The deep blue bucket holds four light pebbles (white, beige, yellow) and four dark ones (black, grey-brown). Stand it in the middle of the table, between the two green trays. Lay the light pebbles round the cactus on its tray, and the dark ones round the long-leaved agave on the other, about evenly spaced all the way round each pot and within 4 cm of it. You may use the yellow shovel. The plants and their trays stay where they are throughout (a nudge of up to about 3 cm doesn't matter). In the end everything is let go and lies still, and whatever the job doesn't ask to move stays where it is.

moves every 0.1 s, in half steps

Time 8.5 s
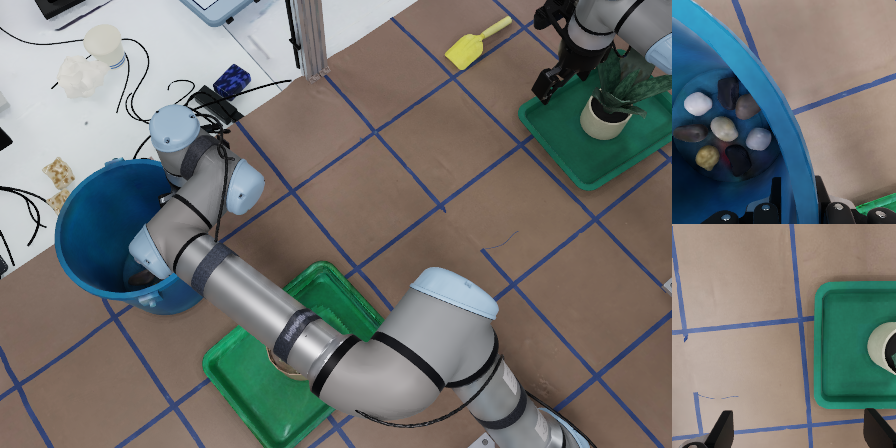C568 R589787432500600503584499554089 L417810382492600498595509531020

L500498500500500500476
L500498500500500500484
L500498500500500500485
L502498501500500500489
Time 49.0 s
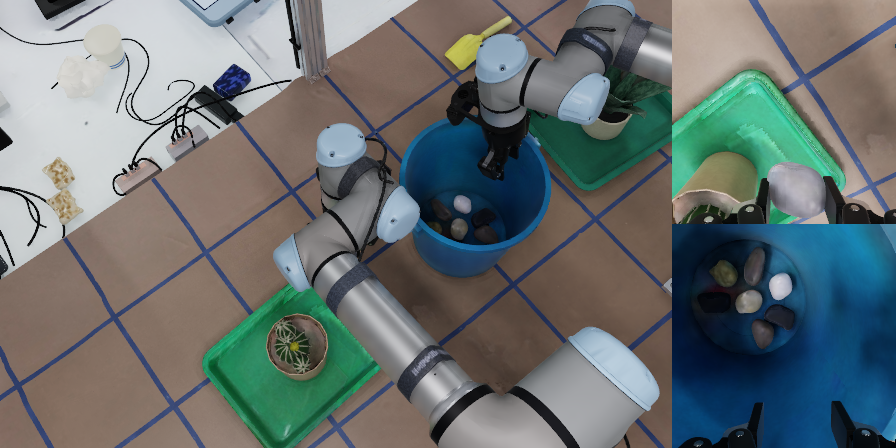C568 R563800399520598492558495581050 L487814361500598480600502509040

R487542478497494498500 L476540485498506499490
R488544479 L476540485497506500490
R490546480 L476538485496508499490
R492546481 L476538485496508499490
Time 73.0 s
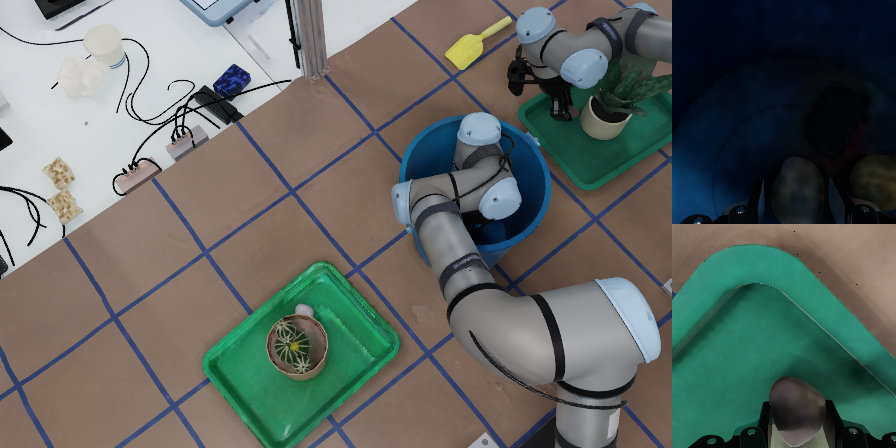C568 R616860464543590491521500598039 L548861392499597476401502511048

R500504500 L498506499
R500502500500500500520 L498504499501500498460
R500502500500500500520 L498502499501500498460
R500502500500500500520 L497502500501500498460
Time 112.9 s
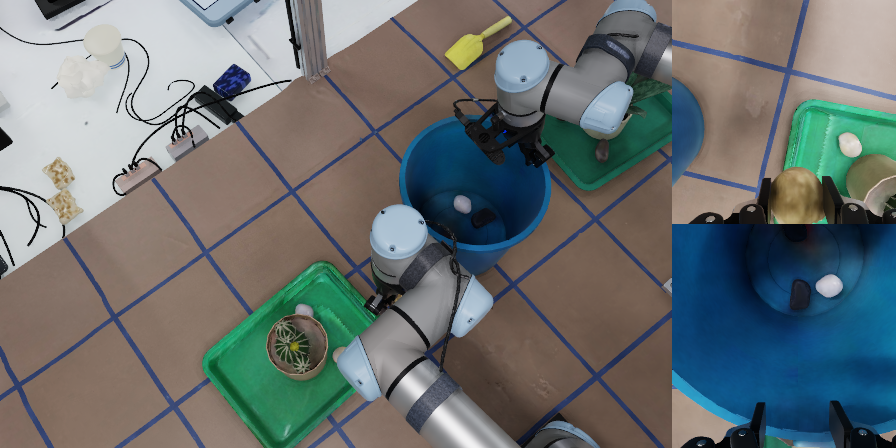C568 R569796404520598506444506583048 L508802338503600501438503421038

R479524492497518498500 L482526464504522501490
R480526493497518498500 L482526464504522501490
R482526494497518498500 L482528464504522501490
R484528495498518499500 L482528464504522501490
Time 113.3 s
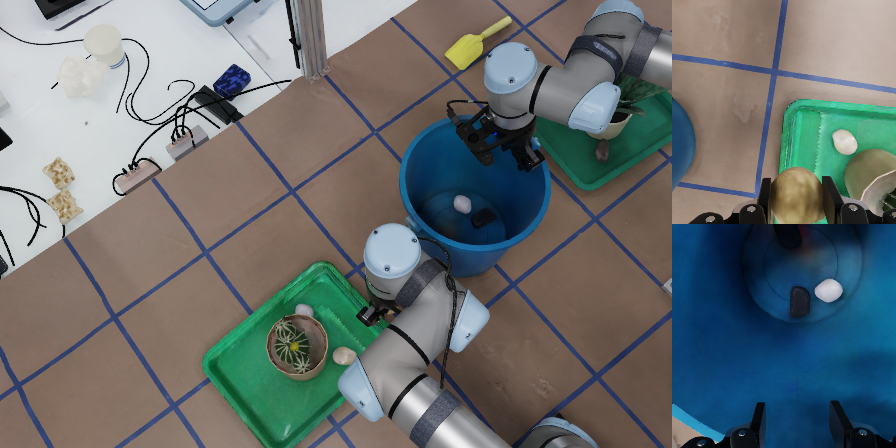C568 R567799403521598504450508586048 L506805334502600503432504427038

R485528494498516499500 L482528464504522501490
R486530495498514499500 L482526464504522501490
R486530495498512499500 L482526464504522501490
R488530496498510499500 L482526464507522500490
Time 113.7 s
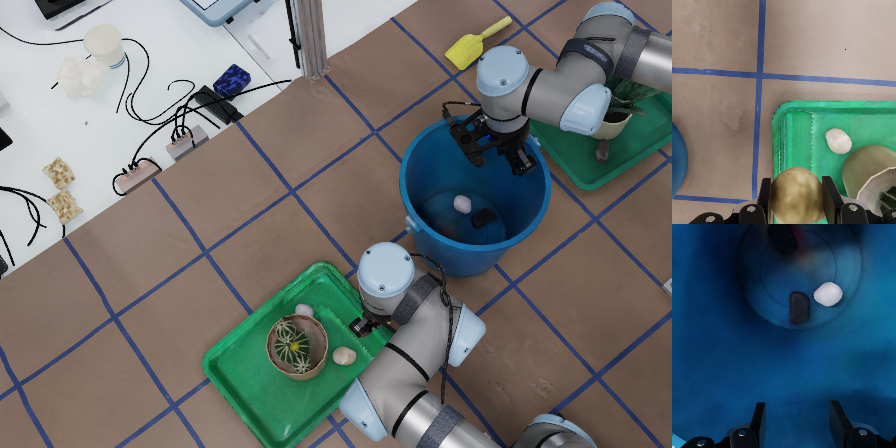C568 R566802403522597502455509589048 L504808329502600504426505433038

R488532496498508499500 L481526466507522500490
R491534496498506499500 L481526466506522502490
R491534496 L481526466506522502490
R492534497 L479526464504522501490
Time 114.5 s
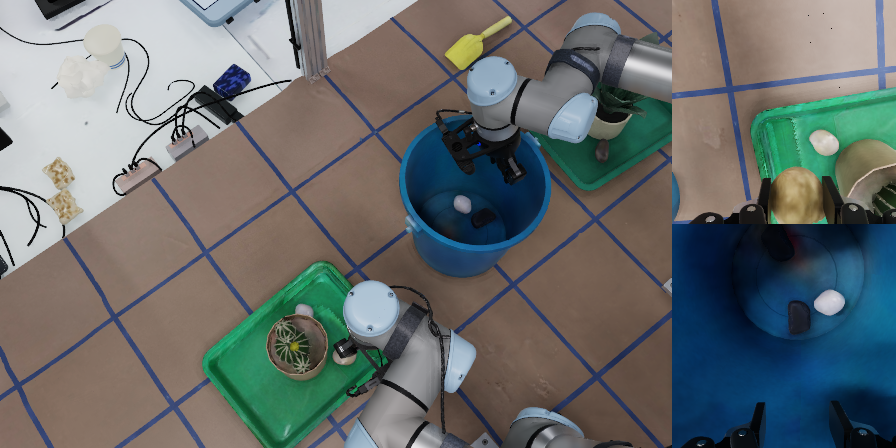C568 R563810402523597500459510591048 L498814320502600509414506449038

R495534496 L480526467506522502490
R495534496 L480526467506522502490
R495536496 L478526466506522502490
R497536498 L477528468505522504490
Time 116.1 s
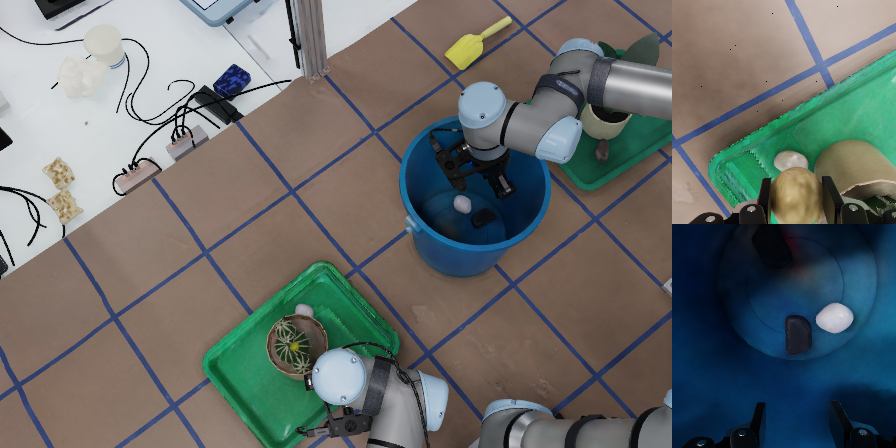C568 R562825401523597500459510591048 L486826306501599517401504484038

R498536499 L471532478505520504490
R498536499 L471532478505520504490
R500534497 L470532480505520504490
R500534497 L470532480505518504490
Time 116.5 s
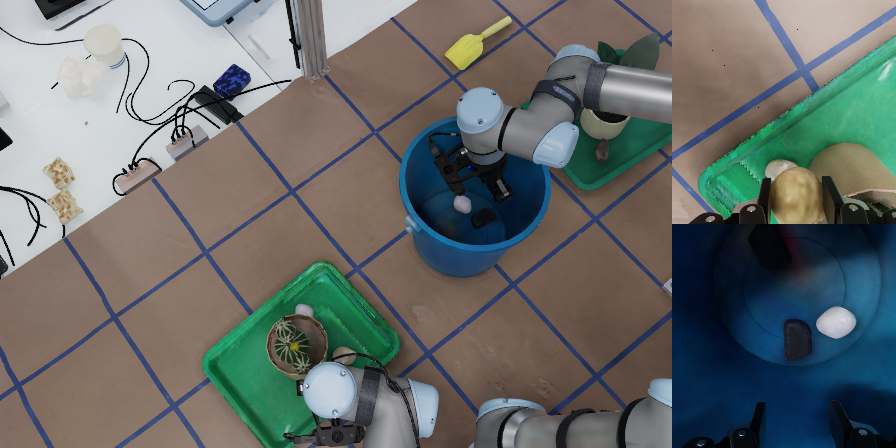C568 R562829401523597500459510591048 L482830303501598518400502492038

R500534497 L469532482503518502490
R500536497 L469534484503516502490
R498536499 L469534484503514502490
R498536499 L468534486504512501490
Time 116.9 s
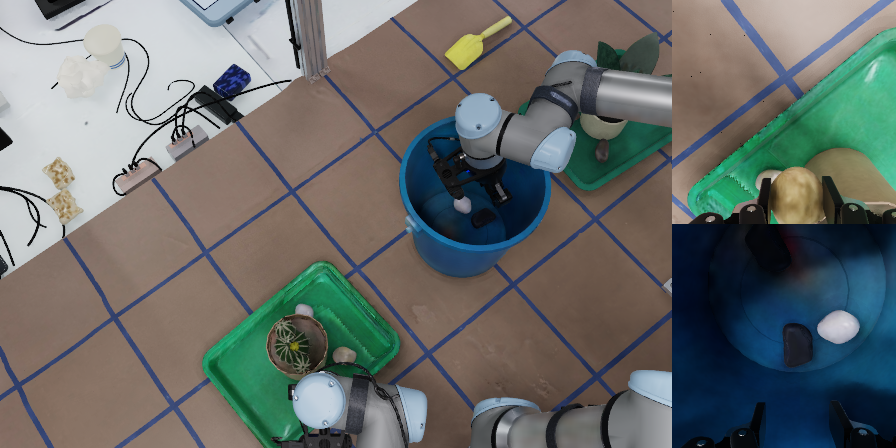C568 R562833401523597500459510591048 L478833301501598520400501499038

R498536499 L468534489504510501490
R500534497 L467534490503510500490
R500534497 L469534492502508501490
R500534497 L468536493502508501490
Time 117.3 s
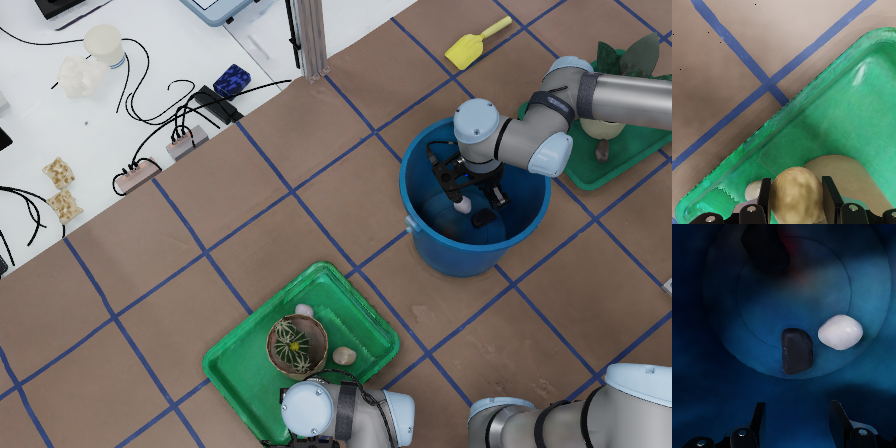C568 R561837400523597500459510591048 L474837300501598521400501503038

R500536497 L466536495502506501490
R500536497 L468536496
R501536498 L468536499
R501534498 L468538499
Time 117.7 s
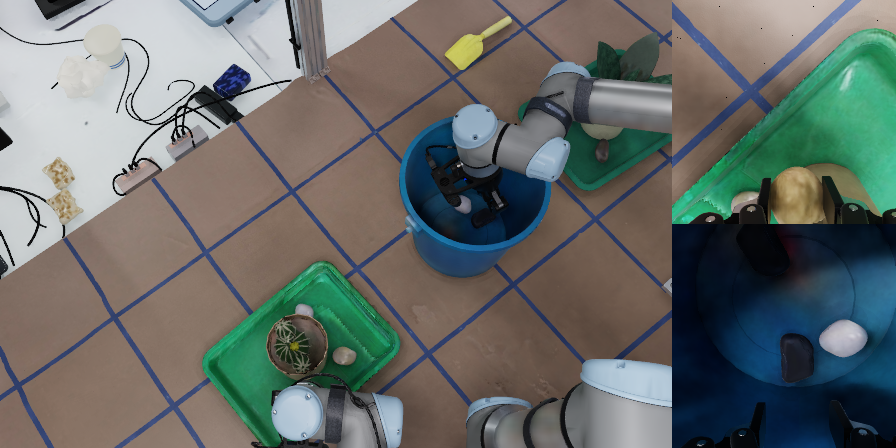C568 R561840400523597500459510591048 L471841299501598521400500505038

R501534498 L470538500
R501534498 L469536502
R500534500 L469536502
R500528500 L476528502
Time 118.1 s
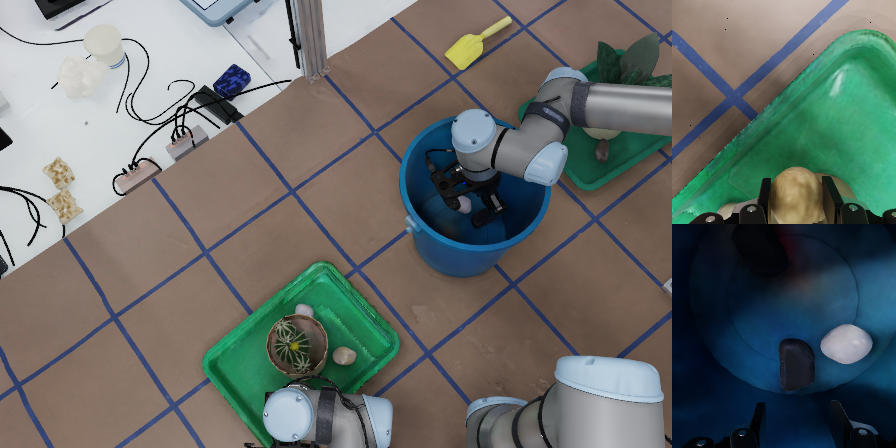C568 R561845400523597500459510591048 L467846299501598521400500506038

R500526500 L478526503
R500524500 L479526504
R501522498 L482524504
R501522498 L484524505
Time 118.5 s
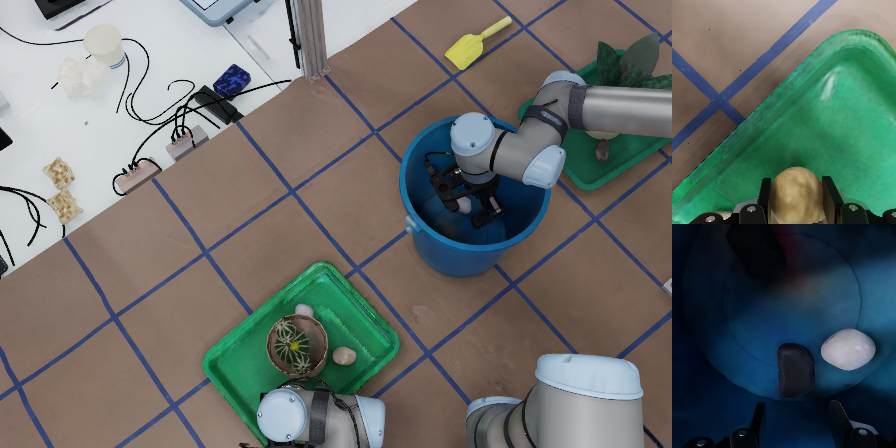C568 R561847400523597500459510591048 L464849299501598521400500506038

R501522498 L484524505
R501520498 L486522505
R501520498 L488520506
R500514500 L491516506
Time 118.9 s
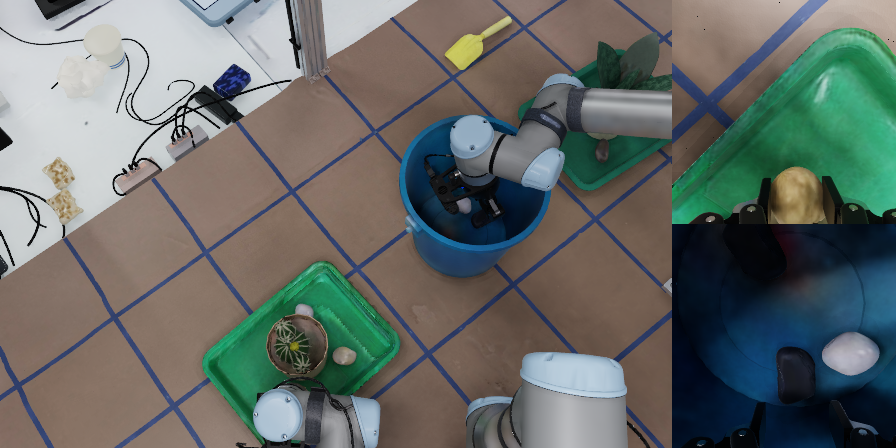C568 R561850400523597500459510591048 L462851299501598521400500506038

R500514500 L492514504
R500512500 L494514505
R501512498 L495514504
R501512498 L495514504
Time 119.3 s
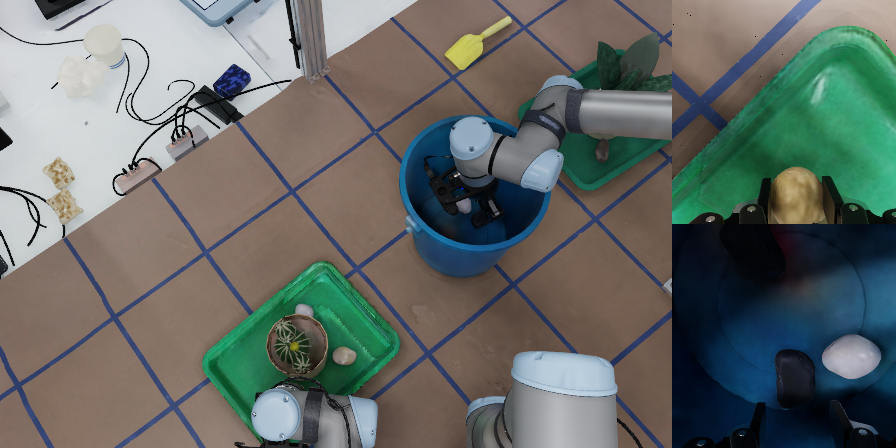C568 R561851400523597500459510591048 L461853300501598521400500506038

R501512498 L496514505
R501512498 L496514505
R500510500 L496512505
R500508500 L498510503
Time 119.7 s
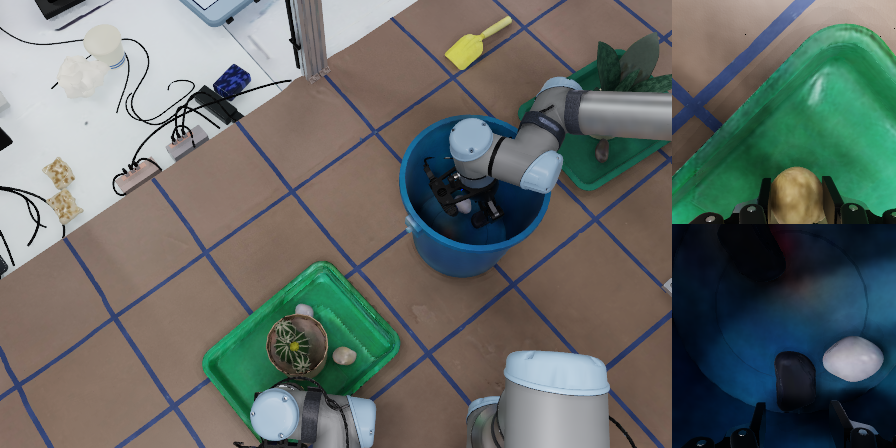C568 R561852400523597500459510591048 L461854300501598521400500506038

R500508500 L499508504
R501508498 L499508504
R501508498 L499508504
R501508498 L500510503
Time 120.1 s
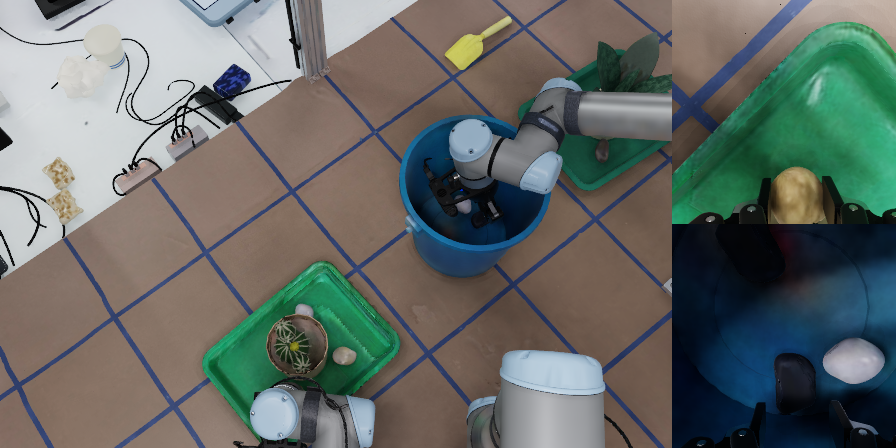C568 R561853400523597500459510591048 L460855300501598521400500506038

R501506498 L500510503
R500506500 L500510503
R500506500 L502510504
R500506500 L502510504
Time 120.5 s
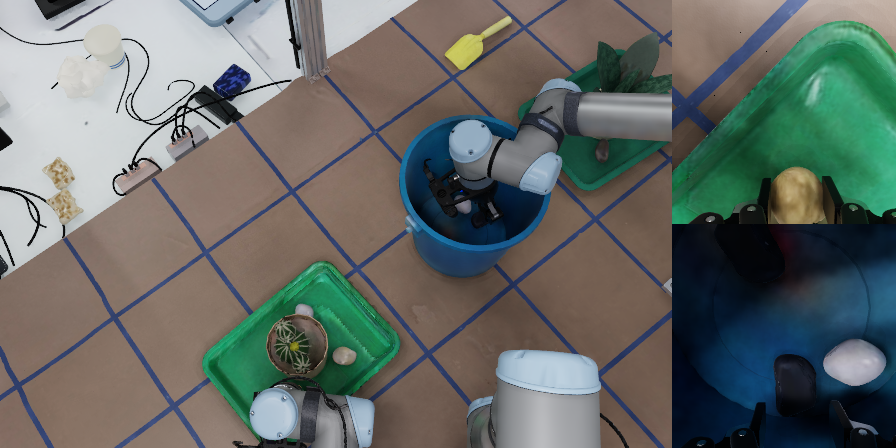C568 R561853400523597500459510591048 L460856301501598521400500506038

R500506500 L502510504
R500506500 L502512504
R501506498 L503510502
R501504498 L503508502
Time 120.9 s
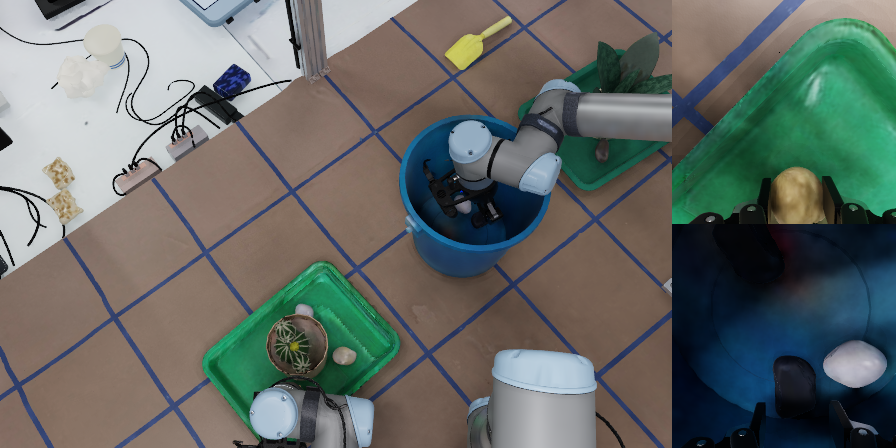C568 R561854400523597500459510591048 L460857301501598521400500506038

L503506502
L503504502
L503504502
hold
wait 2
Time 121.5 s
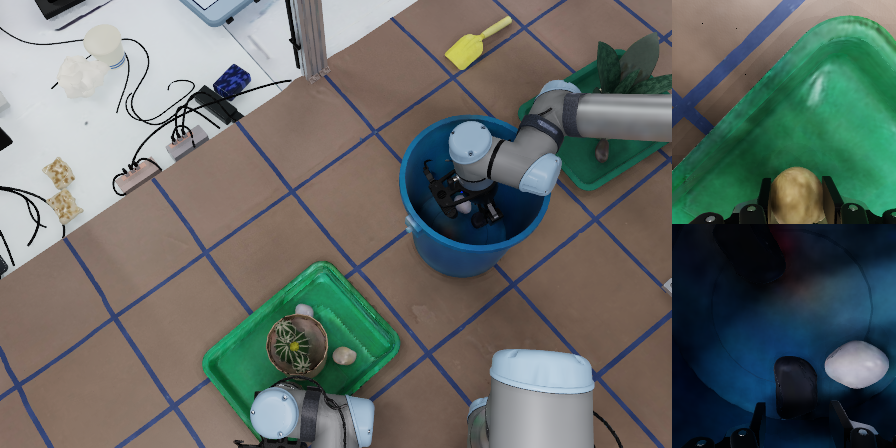C568 R561854400523597500459510591048 L460857301501598521400500506038

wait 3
R500504500 L500502497
R500508497500502500500 L498504496
R500514497 L498508496
R501520496500504500500 L496512495
R501524496 L498514496
R502526497 L498516496
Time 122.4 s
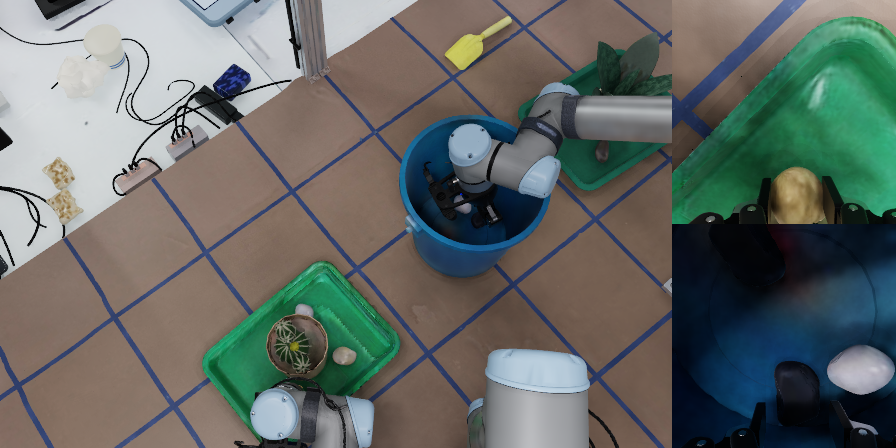C568 R561856399523597500460510591048 L460859301501598521400500506038

R503524500 L498516499
R503522500 L498516499
R503520500 L500514500
R503516500 L500512500
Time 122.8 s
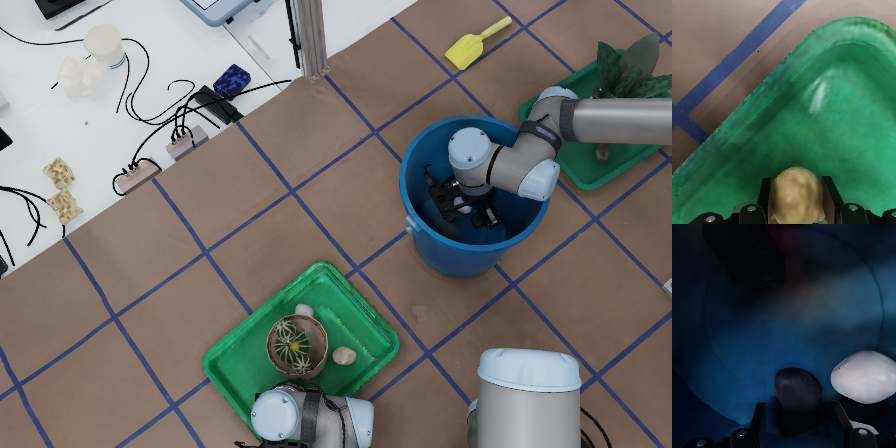C568 R562859399523597500460510591048 L460861301501598521400500506038

R502514501 L500510500
R502512501 L500508500
R502508501 L500506500
R502506501
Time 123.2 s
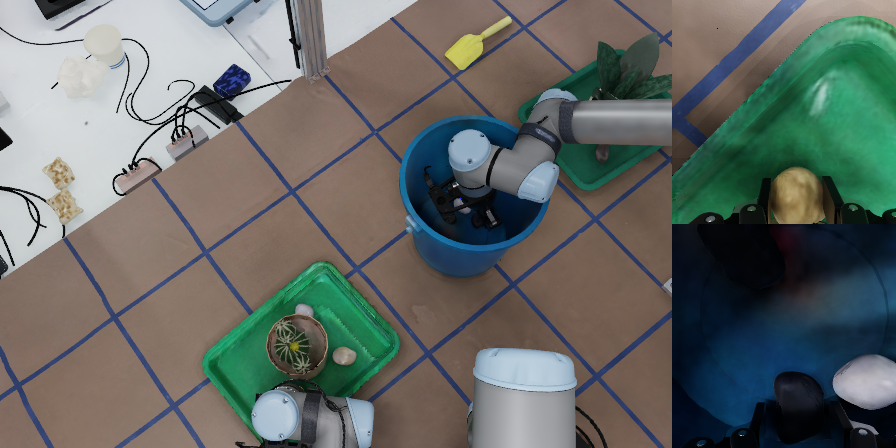C568 R562861399523597500460510591048 L460862301501598521400500506038

R502504501500500500460 L500502500499500502523
R502502501500500500460 L500500500499500502523
R500500503500500500460 L500500500497500500523
L498500499497500500523
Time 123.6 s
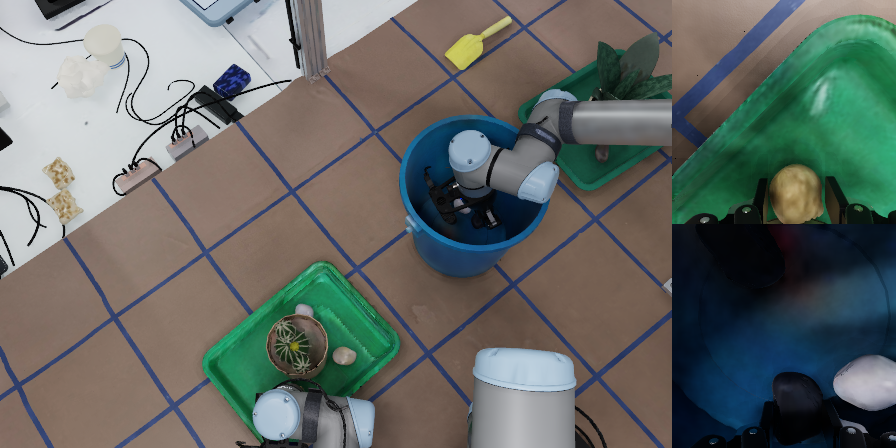C568 R562861399523597500460510591037 L460862301501598521400500506043

R499500502500500500463 L498500499498500499518
R500500500500500500467
R500500500500500500467
R500500500500500500467
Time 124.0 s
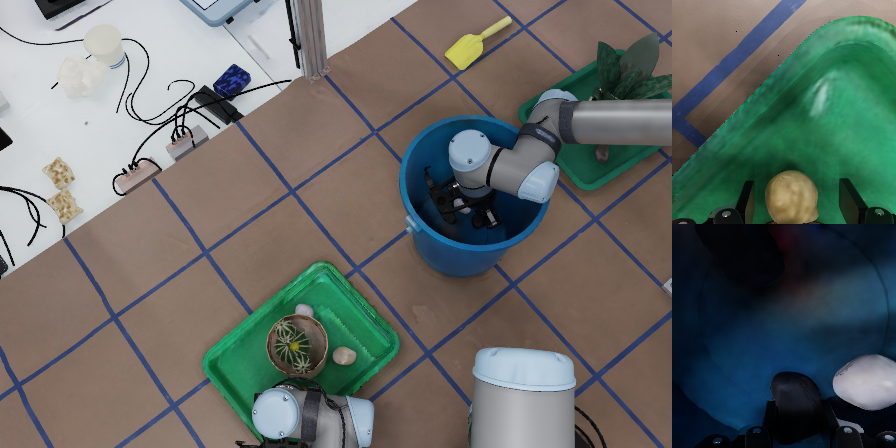C568 R562861399523597499460510591034 L460862301501598520400500506061

hold
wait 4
R498488499 L500494500
R497476500 L501490498
R497464500 L501484498
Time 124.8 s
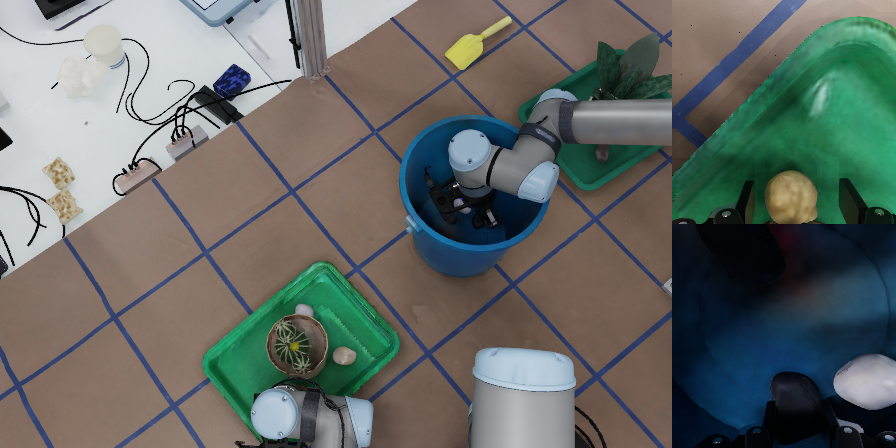C568 R562861399523597499460510591034 L460862301502598521400501506061

R496452502 L500480497
R494446501 L501476496
R494446501 L499476494
R494450501 L499478494
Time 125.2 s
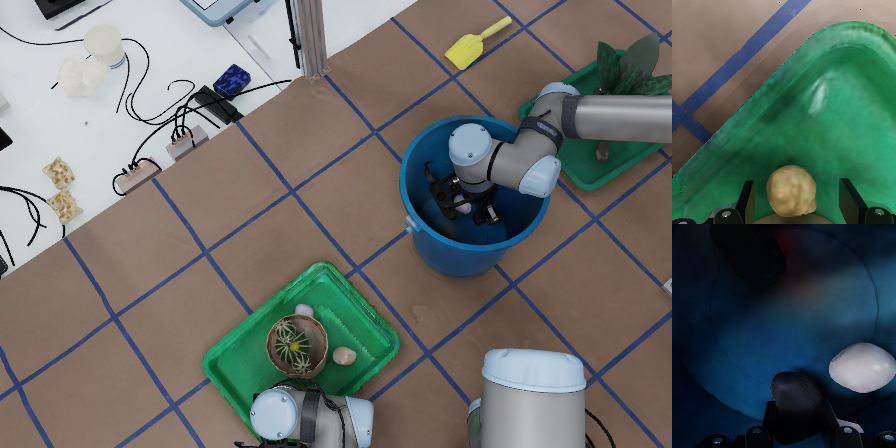C568 R562855399523597499460510591034 L460859300502598521400501506061

R493420502 L499462492
R492388504 L500446490
R490354507502500504490 L498422486
R488332509501500506490 L498402483
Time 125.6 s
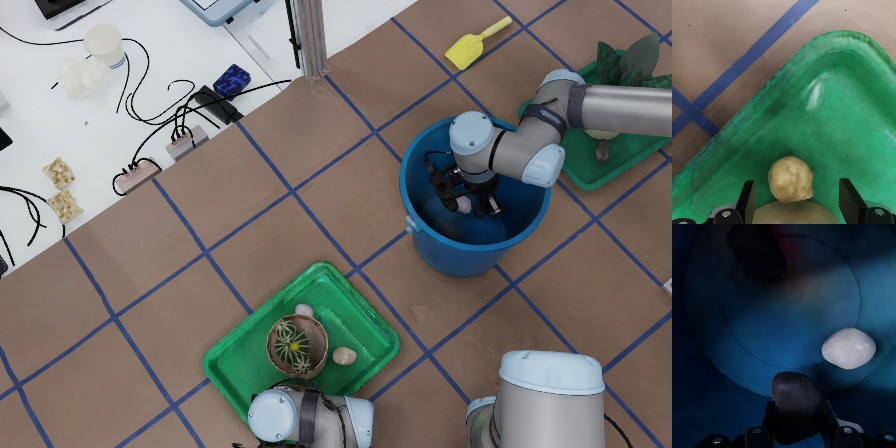C568 R561844400523597499460510591034 L460853299502598521400501506061

R490318513501500508490 L499386482
R494356511500500507490 L499408484
R496354512500500507490 L500400483
R501350518501500508490 L500394483
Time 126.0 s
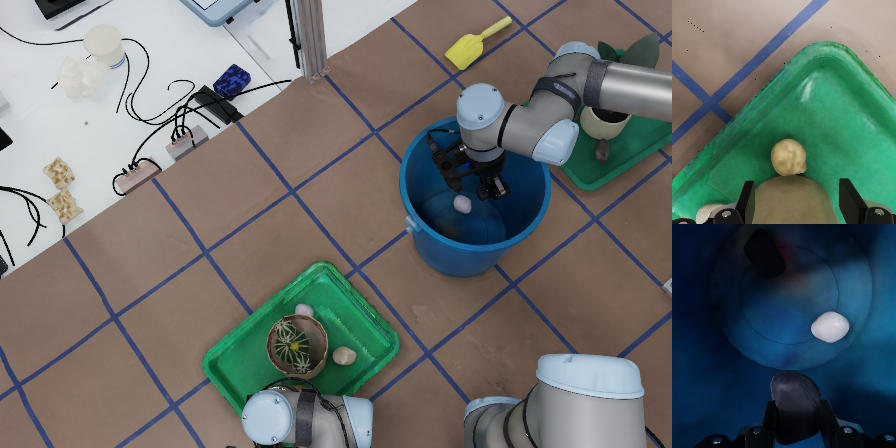C568 R560826401520598499460509591034 L460841297502598521400501506061

R505336524501500508490 L500382483
R514324535500500510490 L500374483
R514362528501500508490 L501402486
R521360536501500508490 L501402486
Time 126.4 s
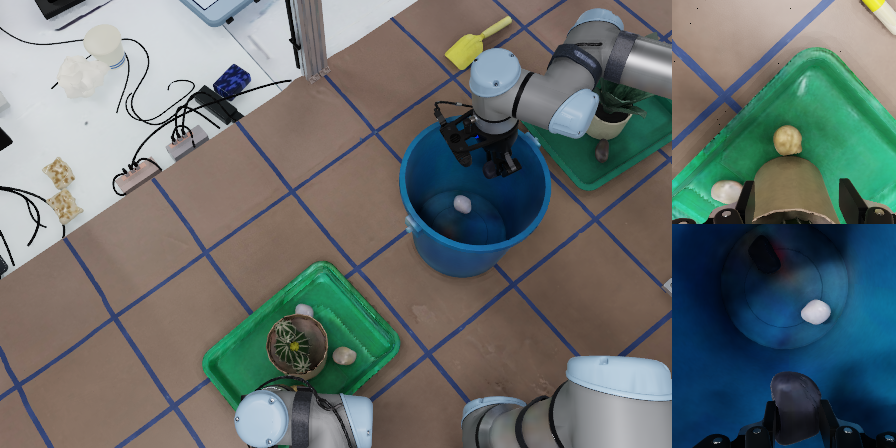C568 R561807405517599500460507591034 L460828295502598521400501506061

R535370546501500508490 L501408488
R549370562500500510490 L501408488
R557382568500500510490 L500416490
R560398567500500510490 L500424493
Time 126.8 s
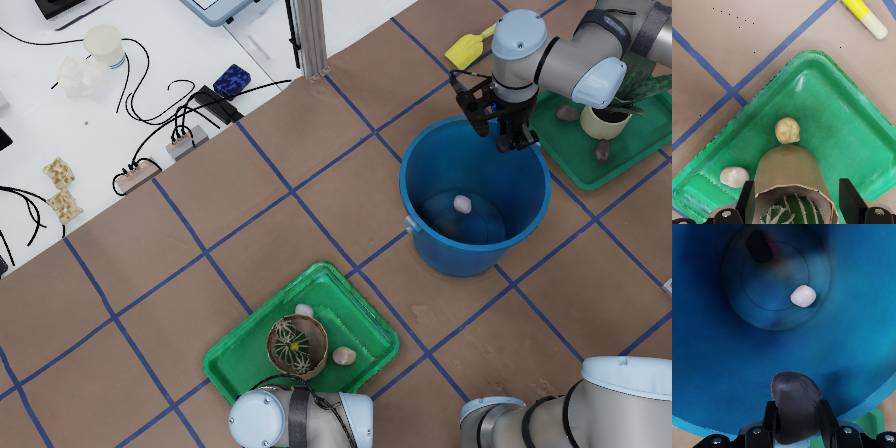C568 R566793412514599500460506591034 L460817293502598521400501506061

R551420556500500507490 L499440494
R542438544 L501452496
R528458529 L500468497
R518472516 L501480498
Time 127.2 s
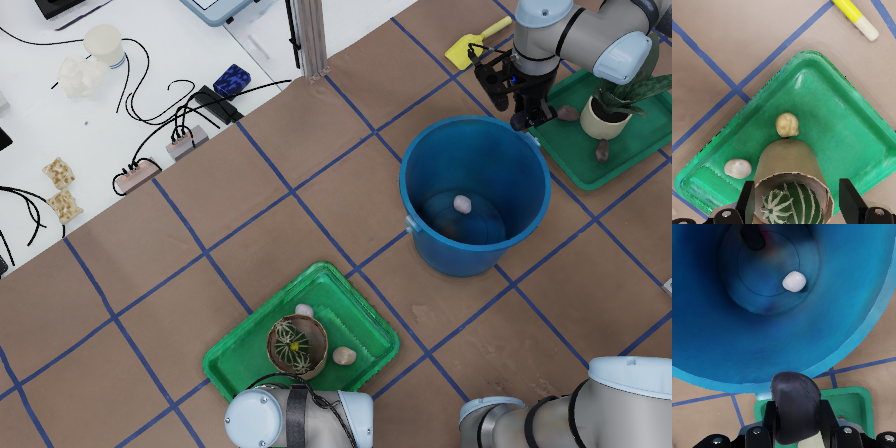C568 R571786417512599499460505591034 L460811293502598521400501506061

R511482508 L500490500
R505488504 L500494500
R502492501
hold
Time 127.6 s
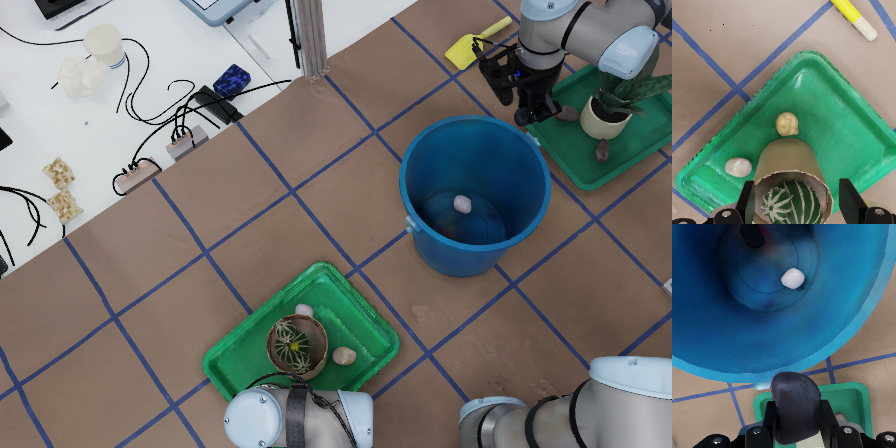C568 R572784419511599499460505591034 L460810293502598521400501506061

hold
hold
hold
R500504497
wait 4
